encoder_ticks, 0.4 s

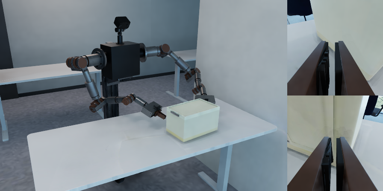R joints -82 107 88 -99 -6 35 -10, 730 -77 98, 90 29 -32, 31 -95 1, 4. L joints -116 -50 142 -84 -4 6 -45, 822 273 92, 71 -62 -34, -66 -75 0, 5. Torso joints 503. Base. Camera 1973 -1213 869, -74 57 -34, 61 79 0
1111,3267,3049,927,1977,2450,1930,4,728,1474,3660,1090,2005,2118,1538,5,503,0,0,2048

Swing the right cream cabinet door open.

1110,3327,3026,965,1802,2404,2056,11,739,1475,3647,1082,2009,2127,1538,12,503,0,0,2048
